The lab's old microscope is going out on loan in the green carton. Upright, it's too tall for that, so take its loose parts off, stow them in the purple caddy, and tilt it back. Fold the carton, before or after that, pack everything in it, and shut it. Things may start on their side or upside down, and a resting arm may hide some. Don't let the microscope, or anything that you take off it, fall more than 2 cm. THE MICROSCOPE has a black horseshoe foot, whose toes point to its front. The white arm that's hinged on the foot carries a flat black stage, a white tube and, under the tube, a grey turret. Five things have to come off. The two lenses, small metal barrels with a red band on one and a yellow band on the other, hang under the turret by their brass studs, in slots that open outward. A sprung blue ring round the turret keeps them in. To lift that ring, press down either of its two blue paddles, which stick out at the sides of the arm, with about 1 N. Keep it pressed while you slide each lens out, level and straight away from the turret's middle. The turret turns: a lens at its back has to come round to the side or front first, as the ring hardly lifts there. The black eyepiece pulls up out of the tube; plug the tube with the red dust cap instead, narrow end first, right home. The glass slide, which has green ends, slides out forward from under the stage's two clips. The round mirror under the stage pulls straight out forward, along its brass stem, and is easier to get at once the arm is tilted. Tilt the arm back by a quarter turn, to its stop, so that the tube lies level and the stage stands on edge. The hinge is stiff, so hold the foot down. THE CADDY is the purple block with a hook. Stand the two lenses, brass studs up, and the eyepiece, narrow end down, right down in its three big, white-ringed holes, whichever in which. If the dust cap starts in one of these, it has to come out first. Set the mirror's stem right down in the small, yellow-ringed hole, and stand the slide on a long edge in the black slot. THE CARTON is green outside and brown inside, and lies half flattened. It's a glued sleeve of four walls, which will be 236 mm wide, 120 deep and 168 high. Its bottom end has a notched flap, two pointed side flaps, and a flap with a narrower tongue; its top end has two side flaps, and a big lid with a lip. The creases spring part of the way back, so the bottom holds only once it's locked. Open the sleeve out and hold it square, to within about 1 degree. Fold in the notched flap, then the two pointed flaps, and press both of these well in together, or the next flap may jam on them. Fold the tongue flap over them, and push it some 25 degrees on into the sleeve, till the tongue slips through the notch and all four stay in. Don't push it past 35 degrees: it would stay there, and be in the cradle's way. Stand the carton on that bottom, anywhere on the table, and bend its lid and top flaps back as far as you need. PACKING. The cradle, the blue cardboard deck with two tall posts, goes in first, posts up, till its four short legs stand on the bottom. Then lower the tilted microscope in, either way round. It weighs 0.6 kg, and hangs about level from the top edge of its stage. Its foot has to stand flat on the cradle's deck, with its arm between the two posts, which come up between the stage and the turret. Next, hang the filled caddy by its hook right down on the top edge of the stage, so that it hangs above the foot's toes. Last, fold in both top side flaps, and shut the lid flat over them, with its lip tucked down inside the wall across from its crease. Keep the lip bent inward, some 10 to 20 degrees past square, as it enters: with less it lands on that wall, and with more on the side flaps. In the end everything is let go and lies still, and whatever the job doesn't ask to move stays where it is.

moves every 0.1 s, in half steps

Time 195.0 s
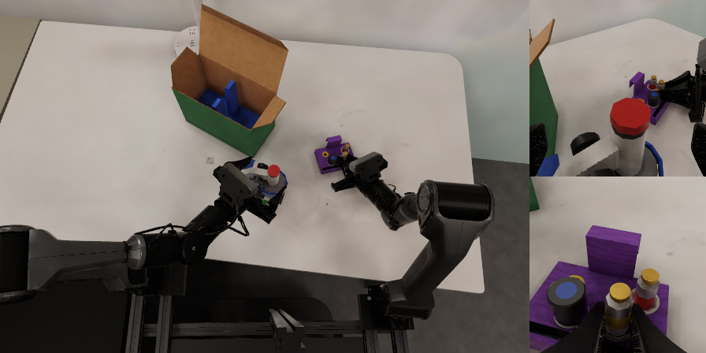C570 R555715338456544578588505547015 L503676312559530575578503437097

R504500502 L492520535500470496500
R504498502 L504502534501482494500
R504498502 L514490533503490492500
R504500502 L520480530505494489500
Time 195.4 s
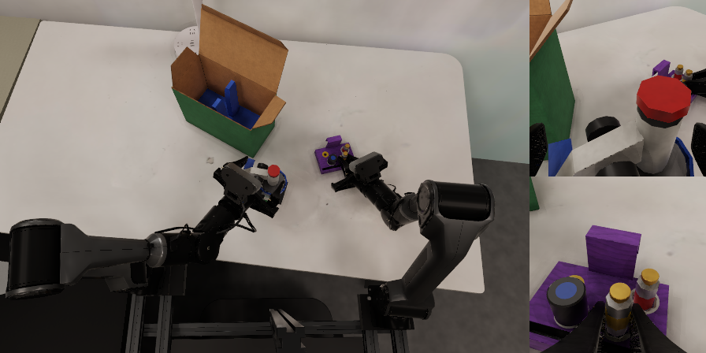C570 R555715338456544578588505547015 L502682316551533579583504445097

R504498502 L521476528505496489500
R504498502 L521474526505498489500
R504498502 L521474524505498489500
R504500502 L523476521505500489500
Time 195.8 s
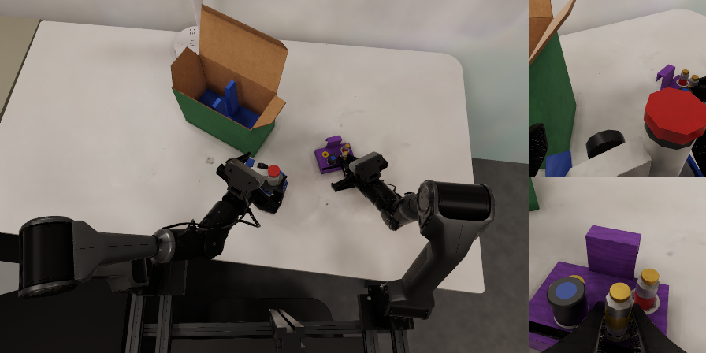C570 R555715338456544578588505547015 L504683319550532580584504446097

R504500502 L523478521503500490500
L518476518503500492500
L516474512503500492500
L513472509503500492500
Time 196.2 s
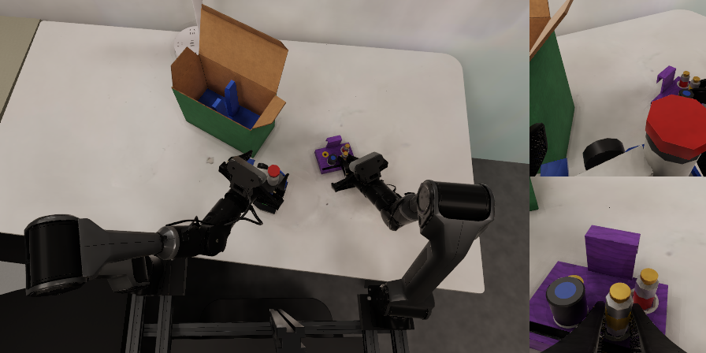C570 R555715338457544578588504546015 L505684320551532580584504446097

L513472509505500491500
L513472509505500491500
L513472509505500491500
L511472509503500492500
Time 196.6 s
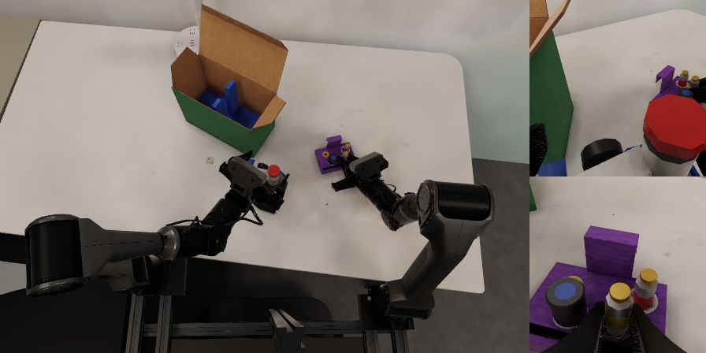C570 R555715338457544579589504546015 L505684320551532580584504445097

L511472509503500492500
L511472509503500492500
L511472509505500491500
L511470509505498491500
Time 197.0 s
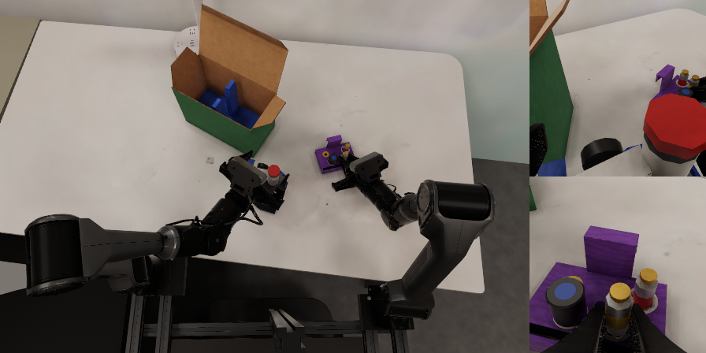C570 R555715338457544579589504546015 L505684320551532580584504445097

L511470509505498491500
L509470509505498491500
L509472511505498491500
L509470511505498491500
L507470511505498491500
L509470509505498491500
L509470509505498491500
L509470509505498491500
L509470511505498491500
L509470511505498491500
L509470509505498491500
L509470509505498491500
L509470511505498491500
L509470511505498491500
R500500500500500500514 L509470509505498491500
R500500500500500500510 L509470509505498491500
R500500500500500500507 L509470511505498491500
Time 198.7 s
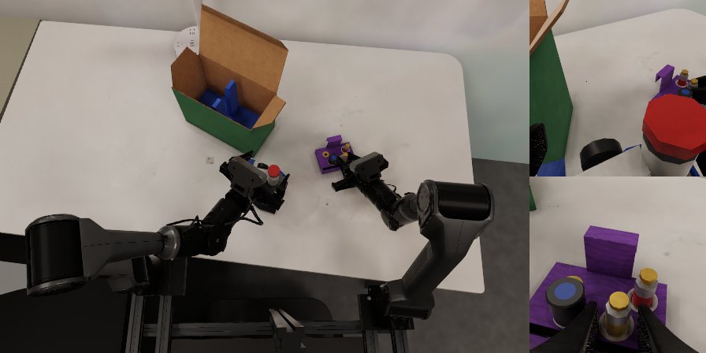C570 R555715338457544579589504546026 L505684320551532580583504445097

L509470511505498491500
L509470511505498491500
L509470509505498491500
R503468494 L509470509505498491500
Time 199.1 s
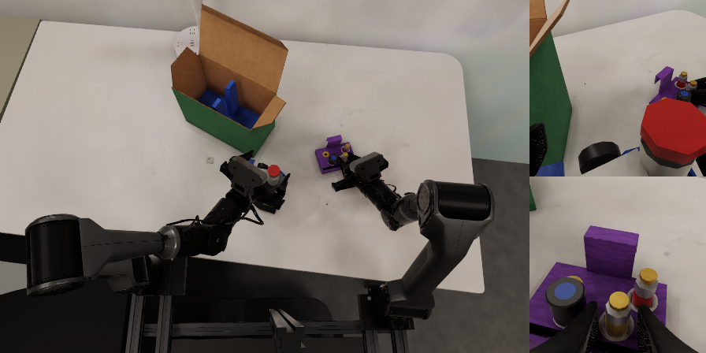C570 R555715338457544579589504546025 L506683320551532580583503445097

R506436485 L507474507503498492500
R486438465497492494508 L505478507503498494500
R459458446495482491508 L505478507503498494500
R453482445493480489500 L505478507503498494500
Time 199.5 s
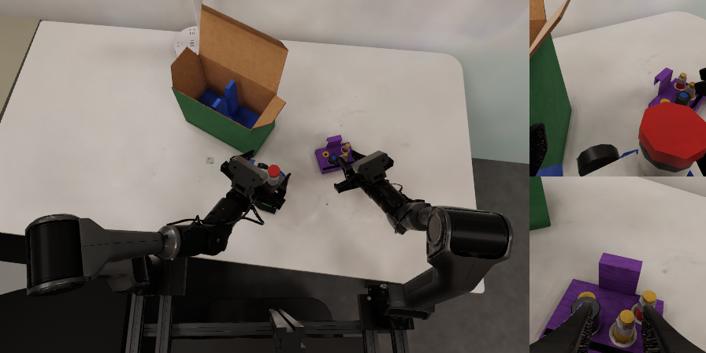C570 R555706334457544579588502548032 L506683320551531580583503445097

R445500440493474489500 L505478507503498494500
R438510439493472489500 L505478507503498494500
R436514435495470489500 L503482506503498494500
R430518440495466491500 L498486504
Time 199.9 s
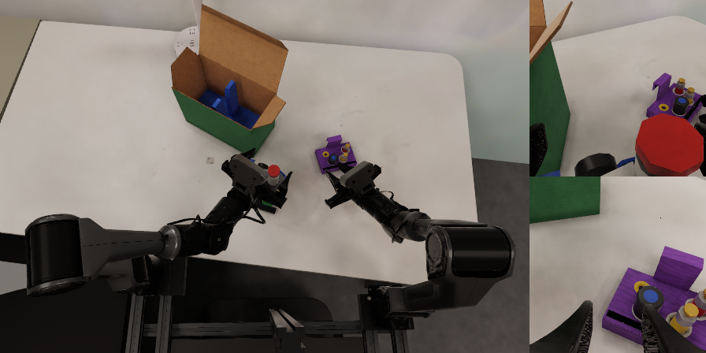C570 R545707323447549569579499561033 L507682321552530580584502445097

R427518444495464491500 L498490504
R430516452497466492500 L500492502
R426520452495464495500 L500492502
R424524455493464495500 L500492502
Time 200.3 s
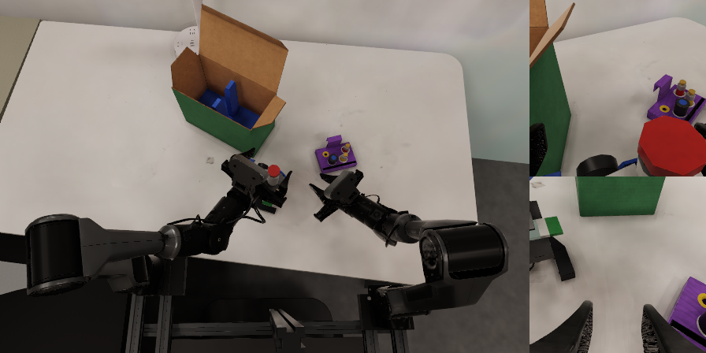C570 R534709316437552557566499575033 L507681321551530581584502446097

R427524458494466497500 L500492502
R427522458496466498500 L500492502
R431520458496466498500 L500492502
R433516458496466500500 L500492500
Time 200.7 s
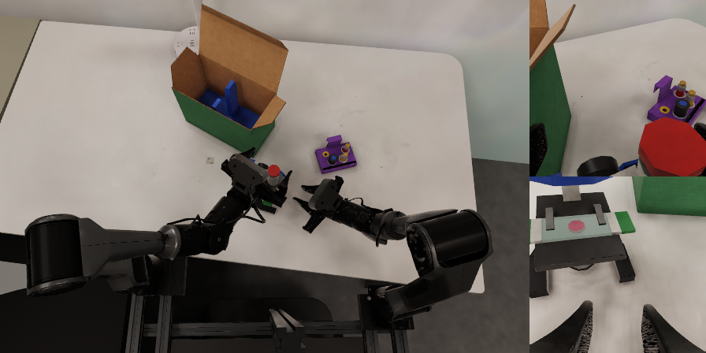C570 R524713309428555543552502585033 L507681321551529581584502446097

R450508472498474500500 L500494500
R459506475498480502500
R463504474498482502500
R465504476498482502500
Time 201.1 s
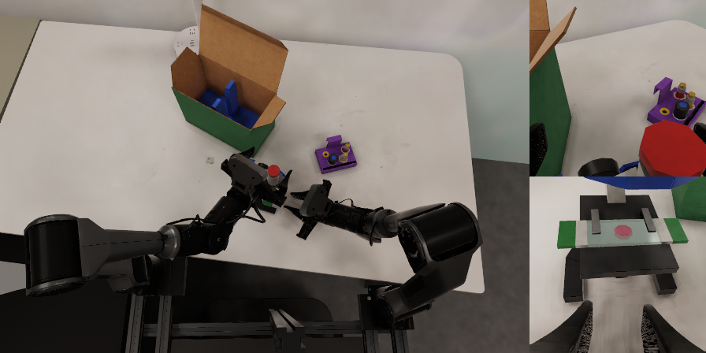C570 R518715304424556534543503590033 L507681321551529581584501446097

R469504477498484502500
R474504481498486502500
R476502483500488500500
R478500486500488500500
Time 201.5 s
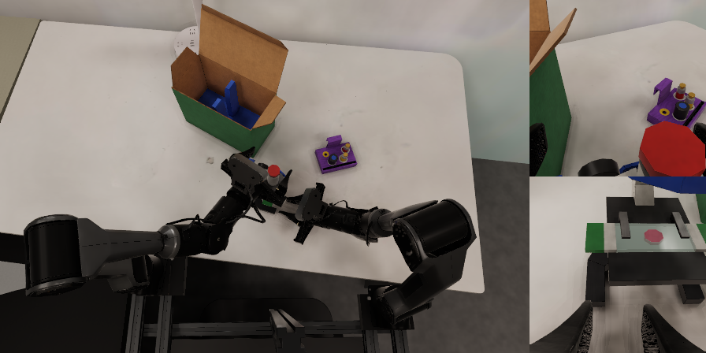C570 R515716301422556529537504593033 L507680321551529581584501446097

R478500486500490500500
R480502488498490500500
R482504488498492500500
R487502493498494500500
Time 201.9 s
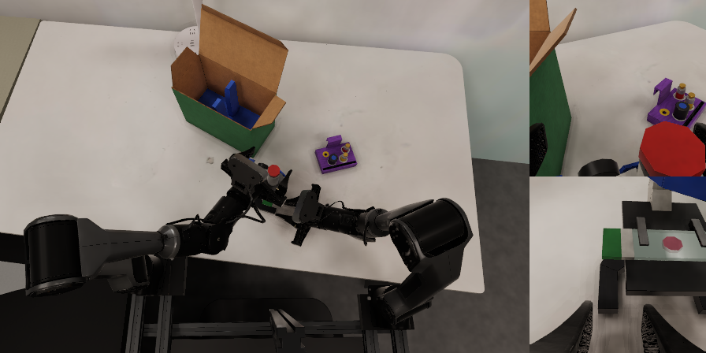C570 R513716300421556526533504594033 L507680321551529581584501446097

R491500495
R494500499
R494500499
R494500499
R494498499
R494498499
R494498499
R494498499
R494498499
R496500498
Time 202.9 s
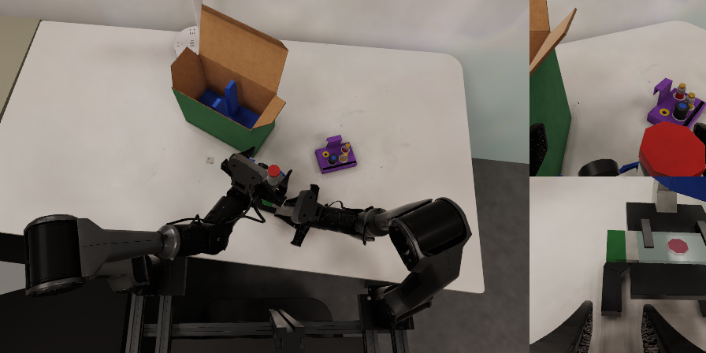C570 R512716300420556524532505595033 L507680321551529581584501446097

hold
hold
hold
R488506501
R478510505
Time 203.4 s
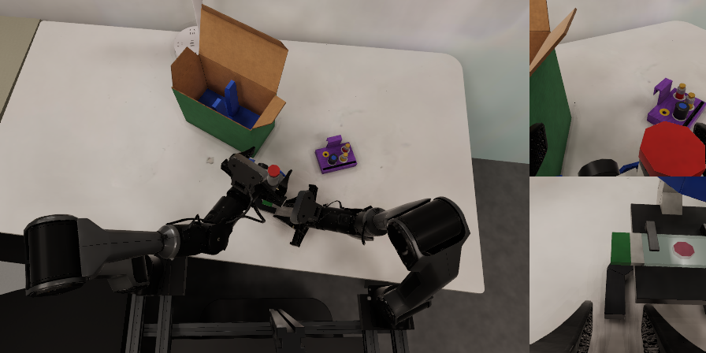C570 R511717299420556523531505595033 L507680321551529581584501446097

R477512507
R481510510
R485508510
R487508508
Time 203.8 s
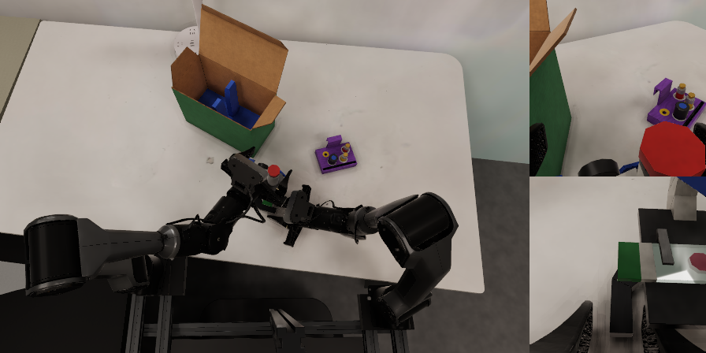C570 R507718299420555522530506595033 L507680321551529581584501446097

R489508507500502500500
R491508509
R491508509
R493504507
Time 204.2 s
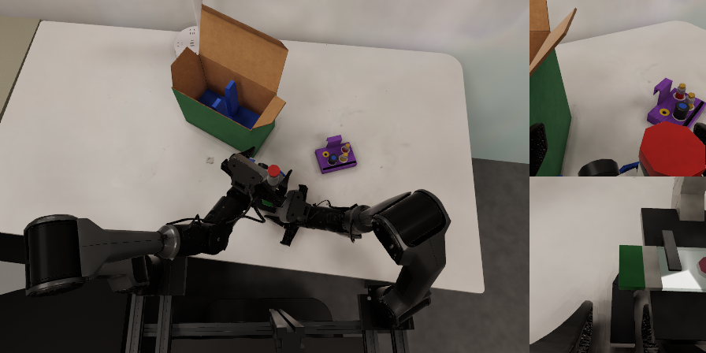C570 R506719300420556522530507595033 L507680321551529581584501446097

R497502506
R499500506
R501500506
R501498506502502500467
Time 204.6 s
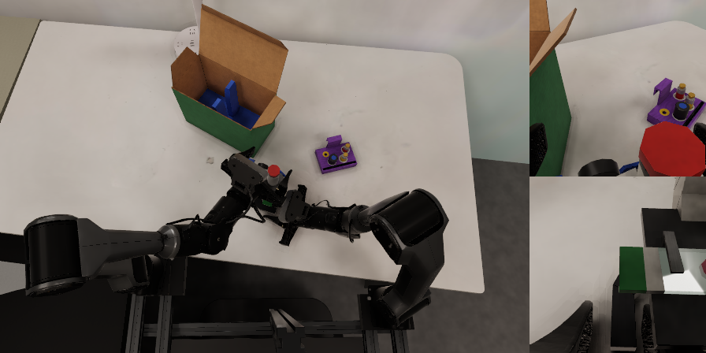C570 R505720300420556522531507595025 L507680321551529581584501446097

R501498506502502500467
R502500504502502500482
R502500504502502500485
R502500504502502500485
R502500502502500500485
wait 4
R504510502502502496490
R508522499499500492490
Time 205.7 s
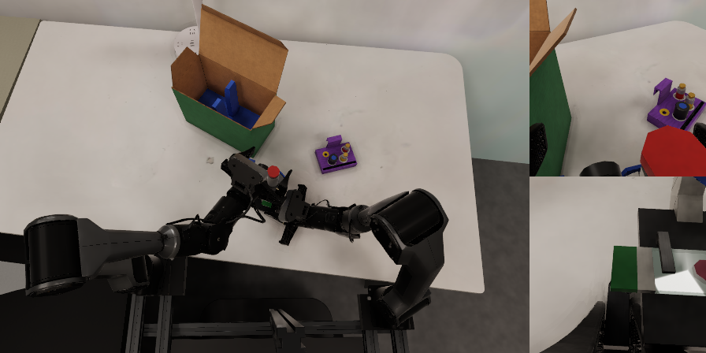C570 R505720300420555522531507595016 L507680321551529581584501446097

R514534498499500488490 L486500502500504502500
R518542498498500486490 L470500504502508504500
R518542496496500486490 L455498507500504504500
R518540496496500484490 L448500506497500506500
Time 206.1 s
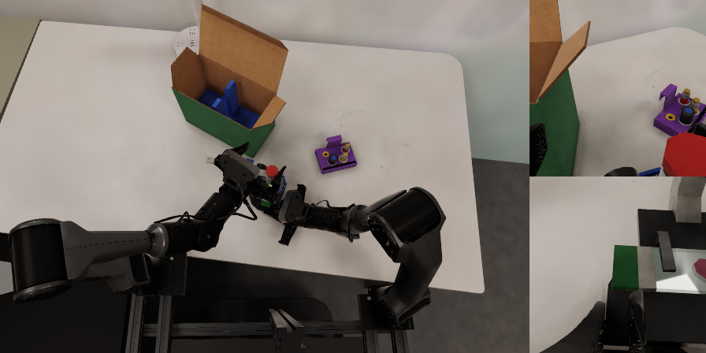C570 R504720301419554523530505595016 L503677322553526580583502444098

R517540494494500485490 L445498509495496507500
R519540494494502485490 L433498516495490507500
R521540493492504485490 L426502519495486505500
R521540491492502485490 L422506521495484505500
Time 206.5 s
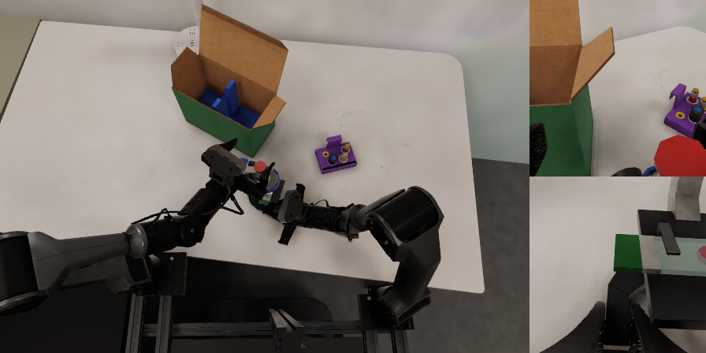C570 R504720301418553523529504595016 L495674324552527581584502445098

R521540491492502483490 L422512521495484505500
R521540491492502483490 L422518521493486507500
R523540491492502483490 L420522522493486507500
R523540491492502483490 L420528522495484507500
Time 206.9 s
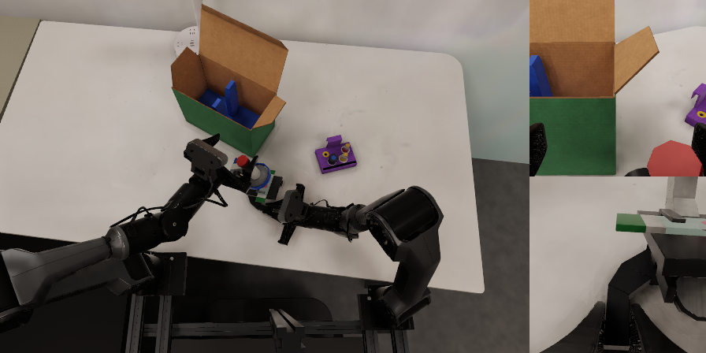C570 R504720301418553523529505595016 L485673327548529583587501450098

R523540491492502483490 L422534521495484507500
R523540491492502483490 L426540521495486507500
R523540491492502483490 L428546519493488507500
R523540491492502483490 L431548516493488507500
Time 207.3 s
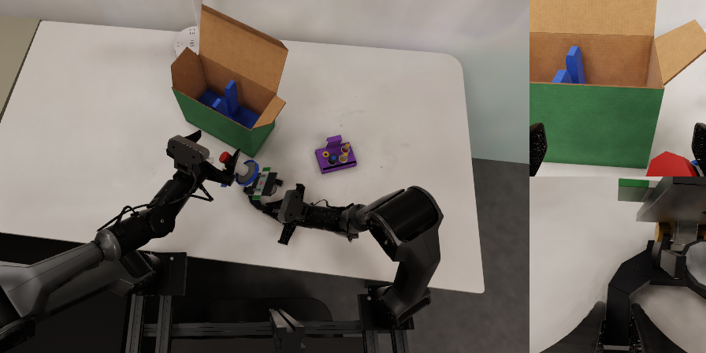C570 R504720301418553523530505595016 L475675331541529586590501457098

R523540491492502483490 L437554512493490507500
R523540491492502483490 L443558509493490505500
R523540491492502483490 L446564506490492503500
R523540491492502483490 L448566506491492505500
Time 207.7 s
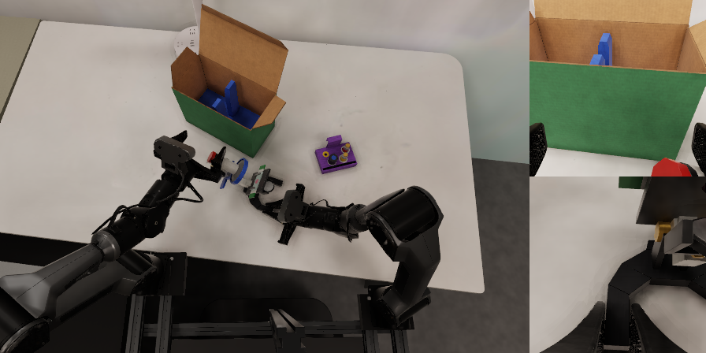C570 R504720301418553523529505595016 L466680334536529589592501462098

R523540491492502483490 L452568506491492505500
R523540491492502483490 L458568503491492505500
R523540491492502483490 L470560498491494505500
R523540491492502483490 L477556495491496505500
